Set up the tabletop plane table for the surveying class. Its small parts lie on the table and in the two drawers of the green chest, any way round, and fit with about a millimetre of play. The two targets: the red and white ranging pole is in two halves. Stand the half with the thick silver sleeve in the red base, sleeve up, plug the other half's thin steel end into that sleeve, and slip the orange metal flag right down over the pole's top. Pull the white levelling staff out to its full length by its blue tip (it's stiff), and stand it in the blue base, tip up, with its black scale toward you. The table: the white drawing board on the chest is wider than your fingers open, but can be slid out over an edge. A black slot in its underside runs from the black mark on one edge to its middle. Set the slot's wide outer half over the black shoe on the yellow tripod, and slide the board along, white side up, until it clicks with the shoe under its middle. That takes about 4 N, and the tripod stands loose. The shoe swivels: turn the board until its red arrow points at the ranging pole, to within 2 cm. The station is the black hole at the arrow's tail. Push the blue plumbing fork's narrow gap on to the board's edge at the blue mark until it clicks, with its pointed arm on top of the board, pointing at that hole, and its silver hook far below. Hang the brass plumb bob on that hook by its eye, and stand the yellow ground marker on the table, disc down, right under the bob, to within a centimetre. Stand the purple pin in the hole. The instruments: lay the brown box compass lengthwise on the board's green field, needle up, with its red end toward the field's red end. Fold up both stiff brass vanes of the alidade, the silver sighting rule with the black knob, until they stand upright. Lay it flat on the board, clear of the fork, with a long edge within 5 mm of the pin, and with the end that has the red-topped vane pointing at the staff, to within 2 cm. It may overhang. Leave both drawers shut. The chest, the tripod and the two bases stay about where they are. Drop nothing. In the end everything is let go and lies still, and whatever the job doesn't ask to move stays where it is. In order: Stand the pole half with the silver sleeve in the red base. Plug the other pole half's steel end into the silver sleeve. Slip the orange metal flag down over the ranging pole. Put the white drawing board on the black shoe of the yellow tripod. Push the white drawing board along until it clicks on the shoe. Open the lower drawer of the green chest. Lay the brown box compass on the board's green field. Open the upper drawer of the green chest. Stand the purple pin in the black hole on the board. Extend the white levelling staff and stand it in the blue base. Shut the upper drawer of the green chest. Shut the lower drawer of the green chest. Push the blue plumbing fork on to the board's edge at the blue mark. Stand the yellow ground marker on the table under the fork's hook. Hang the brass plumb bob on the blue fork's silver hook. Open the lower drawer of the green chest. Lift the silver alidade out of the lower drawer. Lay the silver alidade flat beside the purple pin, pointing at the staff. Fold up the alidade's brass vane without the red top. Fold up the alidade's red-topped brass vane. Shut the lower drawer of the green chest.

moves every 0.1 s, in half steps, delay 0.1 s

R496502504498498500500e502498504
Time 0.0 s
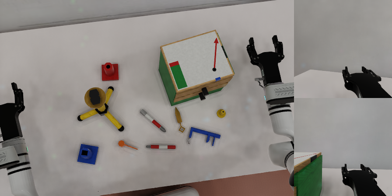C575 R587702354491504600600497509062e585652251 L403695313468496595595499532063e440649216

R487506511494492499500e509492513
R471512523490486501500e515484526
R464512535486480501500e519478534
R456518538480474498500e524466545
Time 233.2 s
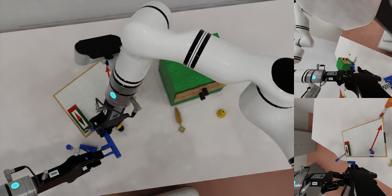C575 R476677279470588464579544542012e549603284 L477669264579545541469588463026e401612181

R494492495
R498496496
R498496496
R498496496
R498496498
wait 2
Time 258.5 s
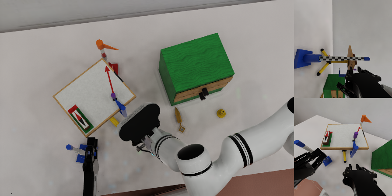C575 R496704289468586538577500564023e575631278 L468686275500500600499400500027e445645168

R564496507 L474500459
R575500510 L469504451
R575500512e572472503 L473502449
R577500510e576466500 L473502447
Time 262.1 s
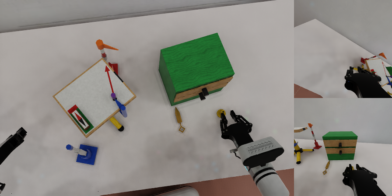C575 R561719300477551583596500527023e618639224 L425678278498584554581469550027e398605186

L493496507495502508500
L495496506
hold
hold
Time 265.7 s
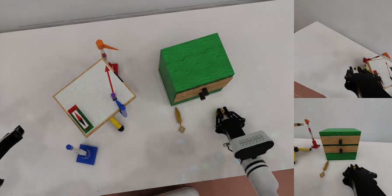C575 R558724305477551583596500527012e614643228 L424678279496585553582473550027e397604191

R461472484496488500490
R446480478496484498490
R438484478496482500490
R438484482496480500490
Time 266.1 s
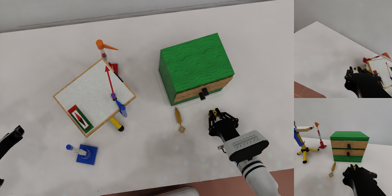C575 R548719302469553579593500537012e616641229 L424678279496585553582473550027e397604191

R435480485496478500490
R435480487498478500490
R435480491498478500490
R432480493498476500490
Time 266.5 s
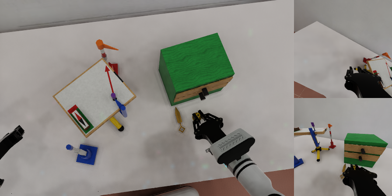C575 R535715299457555572586500551012e616640236 L424678279496585553582473550027e397604191

R434478495498476500490
R434480497498476500490
R429482503498474500490
R435484503500476500490
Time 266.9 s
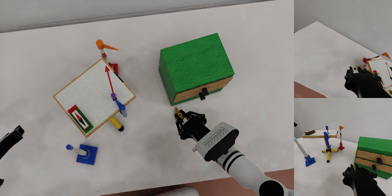C575 R520711299445556563576500566012e613638246 L424678279496585553582473550027e397604191

R435488505500476500490
R431494507500472500490
R441496510502476500490
R442504512502476502490
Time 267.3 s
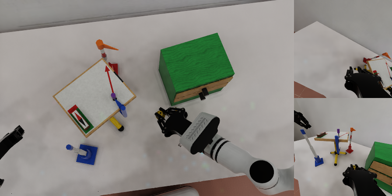C575 R507709300435555552563501578012e608637257 L424678279496585553582473550027e397604191

R435512509502474502490
R441512508504476500490
R439520504502478502490
R437532506502476504490
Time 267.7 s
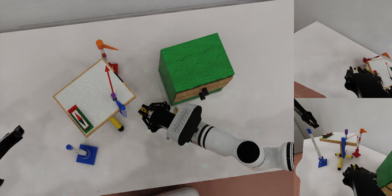C575 R495711302426553541549501587012e601639260 L424678279496585553582473550027e397604191

R440536500502476502490
R453544485498482500490
R461538484498486502490
R469532487496490504490
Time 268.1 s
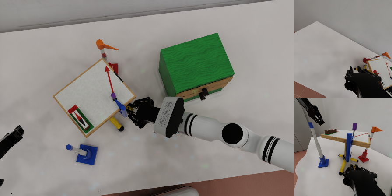C575 R485717304420551532536498593012e591648253 L424678279496585553582473550027e397604191

R473528487496492504490
R477520492498494502490
R481516492
R488510497498498502490
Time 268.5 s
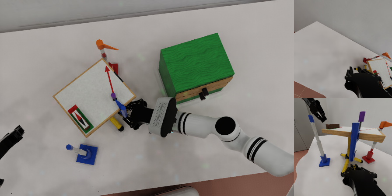C575 R480721303418550528532499595012e584652250 L424678279496585553582473550027e397604191

R494510497
R496514498498498500490e487498507
R494516497e485498509
R496516500
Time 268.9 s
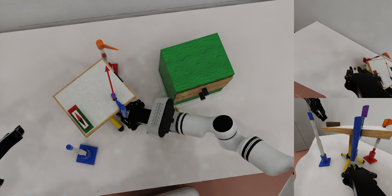C575 R479724303417550526530500595012e580653250 L424678279496585553582473550027e397604191

R498512498
R498506496
hold
hold
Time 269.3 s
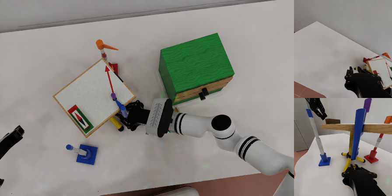C575 R479725302417550526530500595012e578653250 L424678279496585553582473550027e397604191

hold
R502506500
R502508500
R500510502
R498512502
R498510500
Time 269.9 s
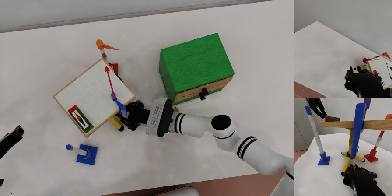C575 R479727303418550526531500595012e577653250 L424678279496585553582473550027e397604191

R498508498
R498504500
R500504500e497494512
Re501494512
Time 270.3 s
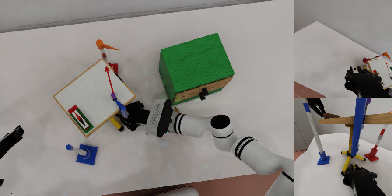C575 R478728302417550526530500595012e575653251 L424678279496585553582473550027e397604191

R506504505
R506504505
R504502500
hold
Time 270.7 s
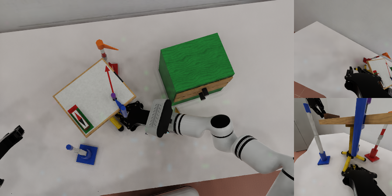C575 R478728303417550526530501595012e576653252 L424678279496585553582473550027e397604191

hold
hold
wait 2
R500502500500498500517
R500502500500498500517
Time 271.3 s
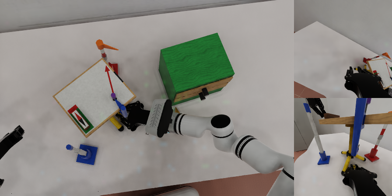C575 R479728303417550526530500595014e576653252 L424678279496585553582473550027e397604191

R500500500500500500514
R496496500
hold
hold
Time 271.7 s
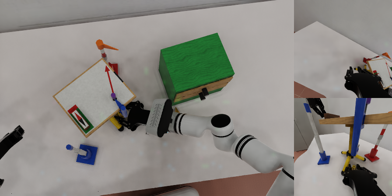C575 R479728303417550526530500595028e576653252 L424678279496585553582473550027e397604191

hold
R508494497
R519488494
R533482491
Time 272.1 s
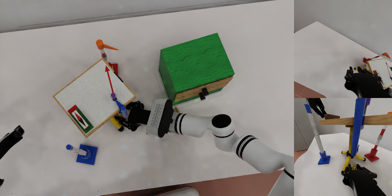C575 R480727302417550525530501595028e579652251 L424678279496585553582473550027e397604191

R543480492
R545486497494506499500
R538490498486512501500
R528492499478518500500
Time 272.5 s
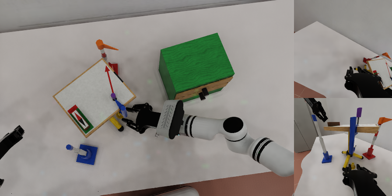C575 R487723300418550526533507594028e588650251 L424678279496585553582473550027e397604191

R524496500472520499500e537474528
R522496504474520499500
R521494506474522501500
R520494502472522501500
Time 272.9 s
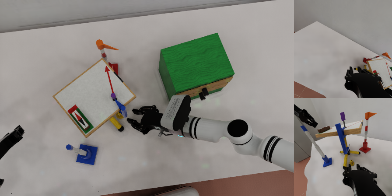C575 R491722299421556527547527584028e595646256 L424678279496585553582473550027e397604191

R520494502472522501500
R520492504474522499500
R520494504474524499500
R518492504474526501500
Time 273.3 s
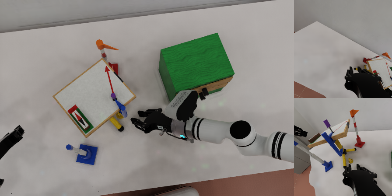C575 R494722298425561527560544566028e598640262 L424678279496585553582473550027e397604191

R518494504474526501500
R518494500474524501500
R518494502474524501500
R518494500474526501500
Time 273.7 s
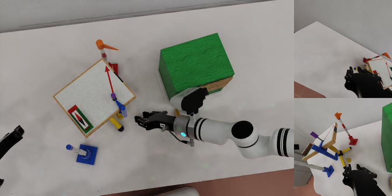C575 R497721298430565527570557543028e599635267 L424678279496585553582473550027e397604191

R516494500474526501500
R516496500474526501500
R518496502476528502500
R518496500476528502500e508494501
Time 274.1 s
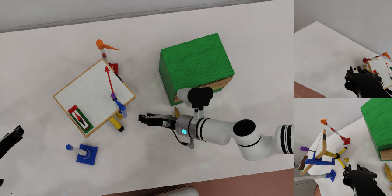C575 R500720298434570528575564517028e600631270 L424678279496585553582473550027e397604191

R518496498476528502500
R518496498474530501500
R518496498474530501500
R516494500476530502500
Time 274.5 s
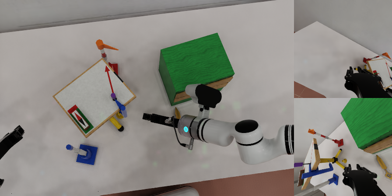C575 R504719297439574528575566489028e601630270 L424678279496585553582473550027e397604191

R516496500478530502500
R510498499488516501500
R510500499488518501500
R514498499480528502500
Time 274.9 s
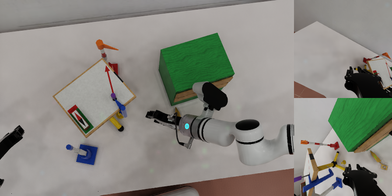C575 R506718298443577529570564469028e601629270 L424678279496585553582473550027e397604191

R515498495478532502500
R517496496478532502500
R509500495486518501500
R502500496
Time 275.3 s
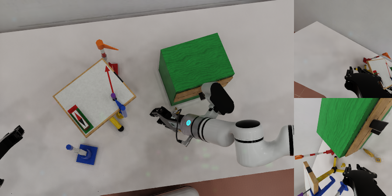C575 R508718297447580529561559447028e602630269 L424678279496585553582473550027e397604191

hold
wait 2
R506498497492514501500
R513496495482526502500
R515500493480530502500
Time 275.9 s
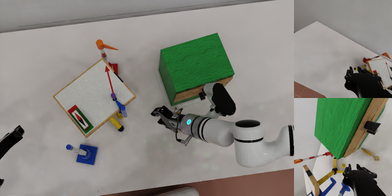C575 R509717297449582528555556438028e602631269 L424678279496585553582473550027e397604191

R514500497482532502500
R515500495482534502500
R513500493480534502500
R513500495480532502500
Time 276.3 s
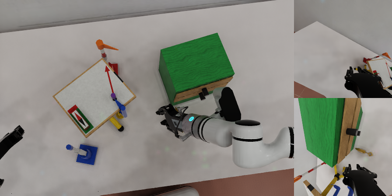C575 R513717297455585529536547419028e601633267 L424678279496585553582473550027e397604191

R511500495482532502500
R513502495484532502500
R511502493482534502500
R513502495484534502500
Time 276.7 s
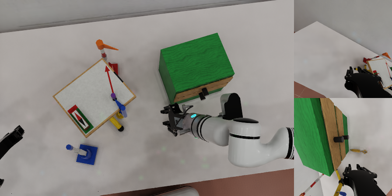C575 R515717297461588528513536408028e600636265 L424678279496585553582473550027e397604191

R510502497486534503500
R510504497486534503500
R510502497486534503500
R510502497486534503500
